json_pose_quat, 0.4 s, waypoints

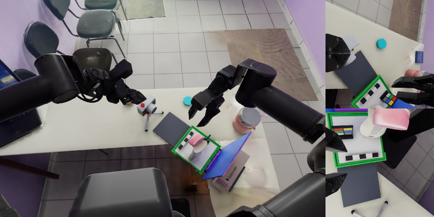R 397 -222 165, -22 29 -93, 77 64 2, 39. L 477 -2 218, 13 -63 -77, -98 -21 0, 0. Camera 81 -72 919, 45 -2 -89, -4 -100 0
{"right": {"position": [0.397, -0.222, 0.165], "rotation": [0.164, -0.415, -0.890, -0.088], "gripper": 0.039}, "left": {"position": [0.477, -0.002, 0.218], "rotation": [0.216, 0.731, -0.592, 0.264], "gripper": 0.000}}

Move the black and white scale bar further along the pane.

{"right": {"position": [0.354, -0.195, 0.146], "rotation": [0.165, -0.353, -0.919, -0.060], "gripper": 0.040}, "left": {"rotation": [0.216, 0.731, -0.591, 0.265]}}
